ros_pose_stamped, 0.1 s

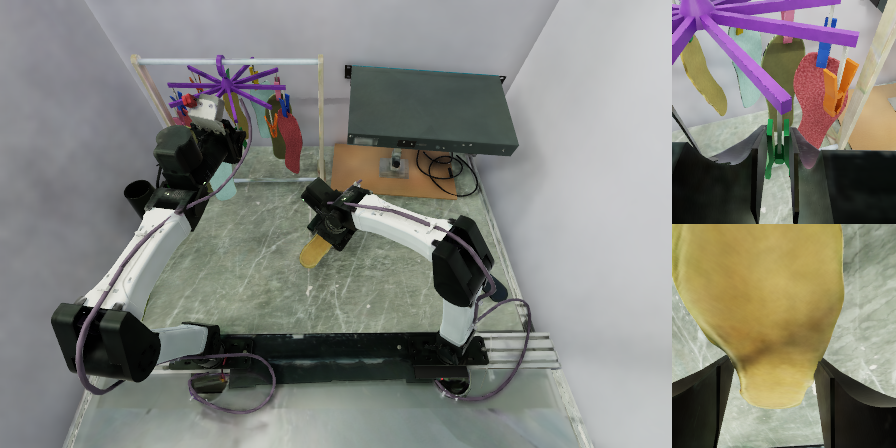R 289 13 108, 39 6 -92, -53 -80 -28, 58. L 433 217 358, 96 -29 -2, -29 -96 1, 14. Camera -123 6 856, 52 -3 -85, -2 -100 2
right_pose: {position: {x: 0.2886, y: 0.0126, z: 0.1082}, orientation: {x: -0.932, y: 0.300, z: -0.182, w: 0.092}}
right_gripper: {position: 0.0584}
left_pose: {position: {x: 0.4329, y: 0.2171, z: 0.3577}, orientation: {x: 0.706, y: -0.104, z: 0.693, w: 0.106}}
left_gripper: {position: 0.0142}

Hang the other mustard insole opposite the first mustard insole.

right_pose: {position: {x: 0.3049, y: 0.0464, z: 0.1492}, orientation: {x: -0.925, y: 0.191, z: -0.282, w: 0.167}}
right_gripper: {position: 0.0178}
left_pose: {position: {x: 0.4227, y: 0.2173, z: 0.3528}, orientation: {x: 0.697, y: -0.153, z: 0.684, w: 0.155}}
left_gripper: {position: 0.0000}
